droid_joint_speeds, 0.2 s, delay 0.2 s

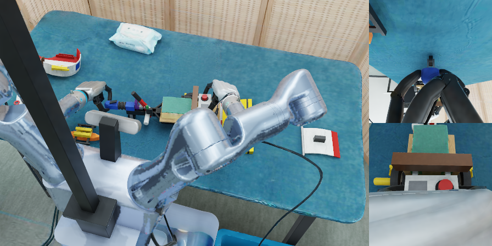R joints 49 -78 7 -95 -48 49 -6, 417 -143 112, -13 68 -72, 98 20 2, 73, tips -12 84 130, -25 143 145, -25 80 84, -39 82 69, -57 80 62. L joints -49 -92 -1 -110 20 87 32, 357 183 66, 13 -70 -71, 98 18 0, 27, tips 26 93 114, 56 115 139, 46 80 85, 53 84 62, 67 80 48. Camera -353 -277 1058, 57 15 -80, 27 -96 1

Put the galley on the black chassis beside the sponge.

[0.05, -0.05, 0.01, -0.02, 0.09, 0.04, -0.07, 0.74, 0.000, 0.000, 0.000, 0.000, 0.000, 0.000, 0.000, 0.000, 0.000, 0.000, 0.000, 0.000, 0.000, 0.000, 0.000, 0.01, 0.00, 0.01, 0.02, 0.01, -0.02, -0.01, 1.00, 0.000, 0.000, 0.000, 0.000, 0.000, 0.000, 0.000, 0.000, 0.000, 0.000, 0.000, 0.000, 0.000, 0.000, 0.000]
